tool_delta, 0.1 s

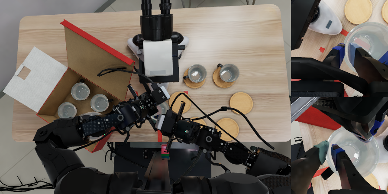R -21 733 28, -77 57 30, 34 -3 94, 6. L -24 732 87, 37 88 29, 51 7 -86, 5. Camera 926, -7 99 14, 100 7 0

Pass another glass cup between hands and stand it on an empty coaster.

R499499500501500499494 L500500500500500500495
